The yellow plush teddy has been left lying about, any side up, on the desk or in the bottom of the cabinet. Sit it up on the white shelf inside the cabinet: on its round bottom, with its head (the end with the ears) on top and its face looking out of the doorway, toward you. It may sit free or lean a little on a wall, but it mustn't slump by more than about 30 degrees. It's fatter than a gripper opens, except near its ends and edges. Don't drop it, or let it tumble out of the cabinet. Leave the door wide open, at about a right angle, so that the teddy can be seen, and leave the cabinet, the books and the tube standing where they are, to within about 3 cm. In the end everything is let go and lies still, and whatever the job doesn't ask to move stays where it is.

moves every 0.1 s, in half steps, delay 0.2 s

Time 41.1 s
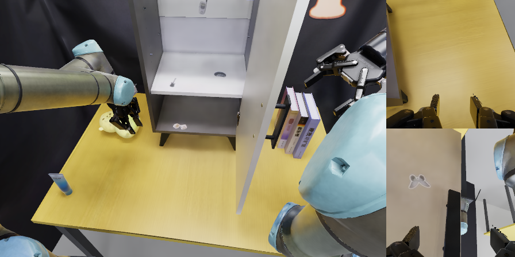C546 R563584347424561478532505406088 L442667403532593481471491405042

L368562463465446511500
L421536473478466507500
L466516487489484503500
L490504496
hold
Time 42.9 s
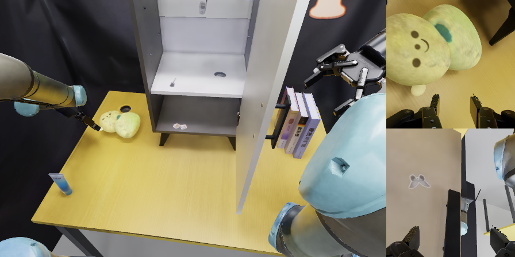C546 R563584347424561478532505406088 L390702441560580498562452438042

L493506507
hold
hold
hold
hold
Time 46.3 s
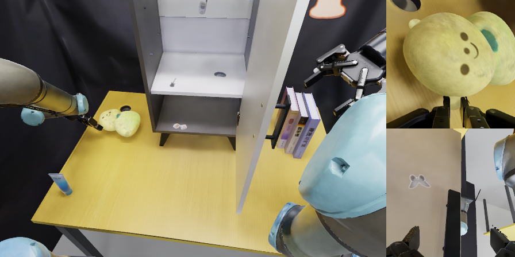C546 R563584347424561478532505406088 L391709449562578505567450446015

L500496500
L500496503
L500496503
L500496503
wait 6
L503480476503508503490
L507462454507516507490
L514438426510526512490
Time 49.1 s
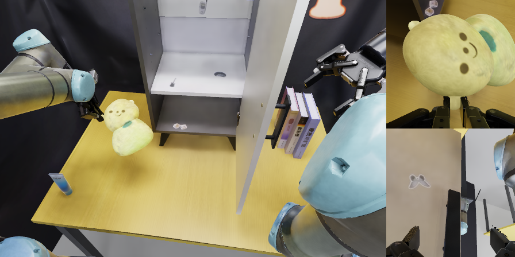C546 R563584347424561478532505406088 L421649404530595508514503401015

L592416501525526512490
L594416508525526512490
L593418518524524509490
L596418523526524507490
L595420533527520506490
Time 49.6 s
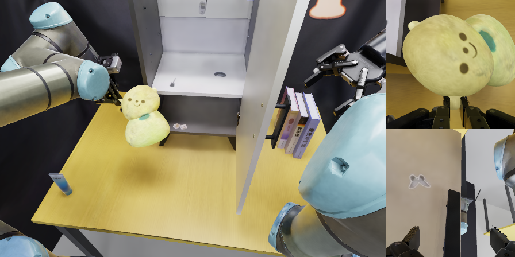C546 R563584347424561478532505406088 L442629403524595521491523403015

L594420540527518506490
L590422550526516505490
L588426555524516503490
L585428562526514502490
L582428568527512500490
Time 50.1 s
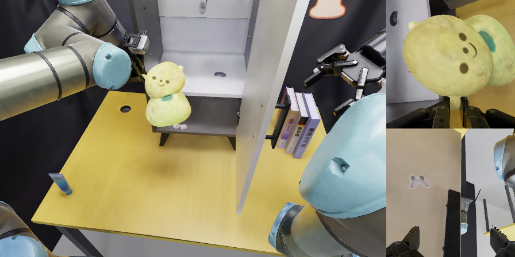C546 R563584347424561478532505406088 L463610411524590536476542412015

L577428576527510498490
L573428581525510496490
L564428587525508493490
L557428591527508492490
L533458558518504495490
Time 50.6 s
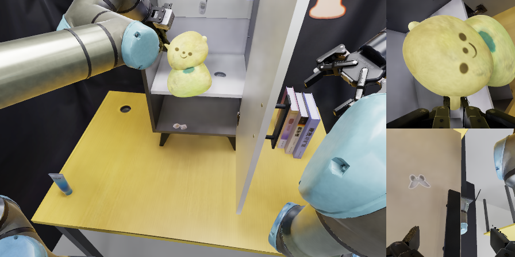C546 R563584347424561478532505406088 L481592428529580552469559426015

L514484526507502498490
L499506501
hold
L499504501
L501504501
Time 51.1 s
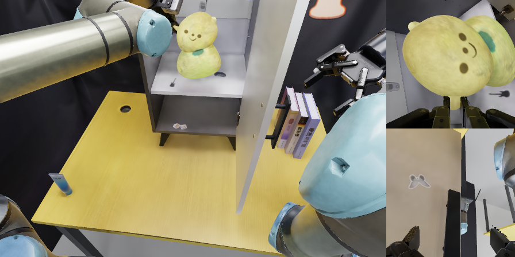C546 R563584347424561478532505406088 L487585437533574558469567433015

L501504501
L501504501
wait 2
L520510537509500505490
L564538614523504519490
L603570677538506530490
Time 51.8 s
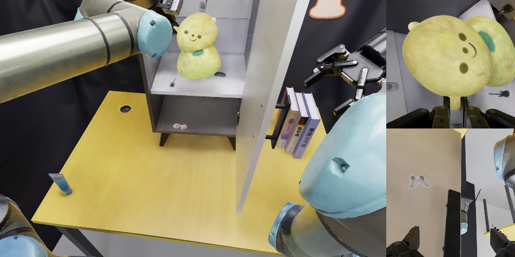C546 R563584347424561478532505406088 L487585438533574559469567433015

L595574659534506528490
L551544583519502515490
L515512522504502504490
hold
hold
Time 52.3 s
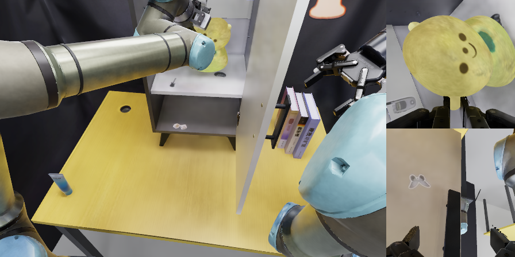C546 R563584347424561478532505406088 L503597464524566572456573448015

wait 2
L500506500
L499514501497500500490
L499522501
L499524501494500500490
L500518500
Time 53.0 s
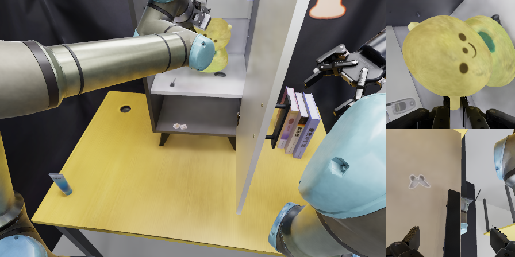C546 R563584347424561478532505406088 L503598464524566571456573447015

L500516500
L500510500500500500531
L500508500500500500531
L500504500500500500531
L500504500500500500522
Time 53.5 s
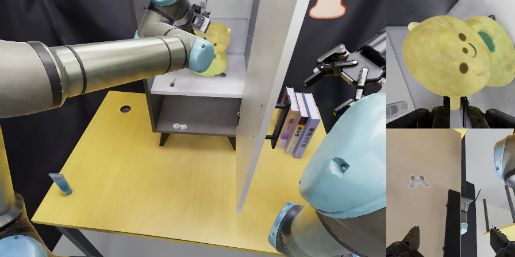C546 R563584347424561478532505406088 L503601464524567570456572446019

L500504500500500500509
hold
hold
hold
hold
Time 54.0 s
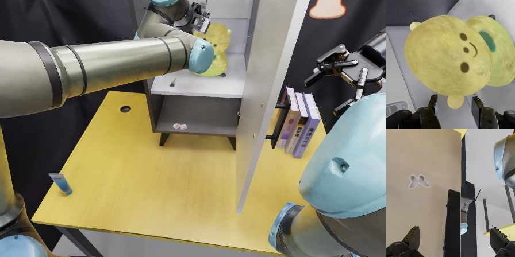C546 R563584347424561478532505406088 L503601464524567570456572446046

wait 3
L497488489
L492478476
L484462461
L481454453
L473440437
L469430425
L464422415500498500500
L463422411
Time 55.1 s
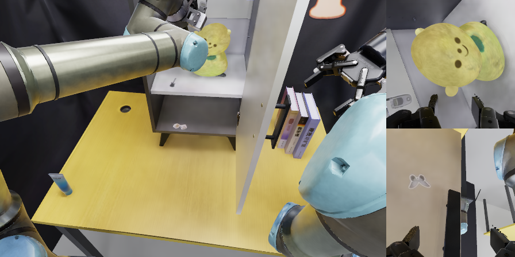C546 R563584347424561478532505406088 L498593454524567570456572446046

L461422410
L458422410499500501500
L460422411
L458422410
L458424410
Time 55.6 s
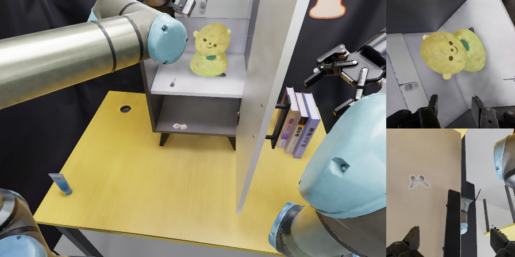C546 R563584347424561478532505406088 L490576434523568570456571445046

L457424408501498501500
L472452442
L489478474
hold
hold
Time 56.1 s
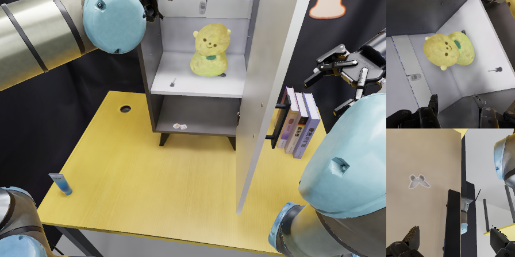C546 R563584347424561478532505406088 L482561417521568570455571445046

hold
hold
hold
hold
hold
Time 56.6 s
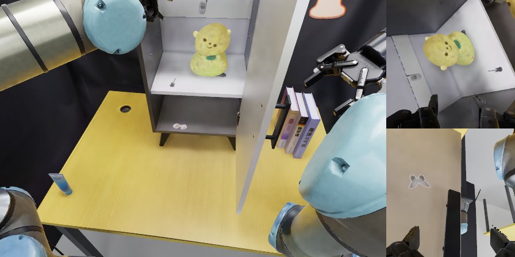C546 R563584347424561478532505406088 L482561417521568570455571445046

hold
hold
hold
hold
hold
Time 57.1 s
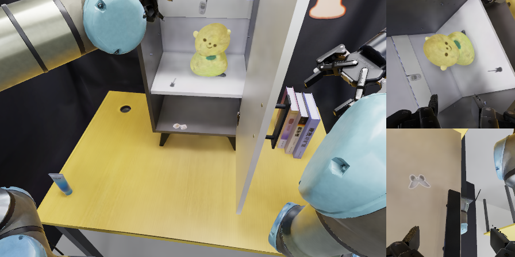C546 R563584347424561478532505406088 L482561417522568570455571445046

hold
